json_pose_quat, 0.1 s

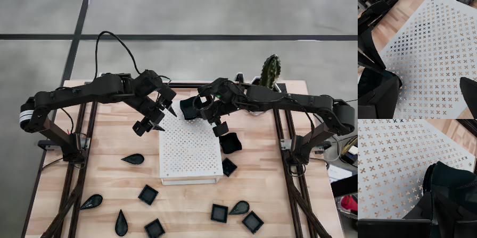R 107 -46 210, 8 68 -73, 82 37 43, 3. L 50 65 269, -17 -63 -75, -70 62 -36, 57. Camera -305 24 1040, 43 0 -90, 1 -100 0
{"right": {"position": [0.107, -0.046, 0.210], "rotation": [0.136, -0.447, -0.816, -0.340], "gripper": 0.003}, "left": {"position": [0.050, 0.065, 0.269], "rotation": [0.205, 0.332, -0.876, 0.284], "gripper": 0.057}}

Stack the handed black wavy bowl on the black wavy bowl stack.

{"right": {"position": [0.106, -0.047, 0.213], "rotation": [0.136, -0.447, -0.816, -0.339], "gripper": 0.013}, "left": {"position": [0.038, 0.072, 0.264], "rotation": [0.206, 0.332, -0.875, 0.285], "gripper": 0.075}}
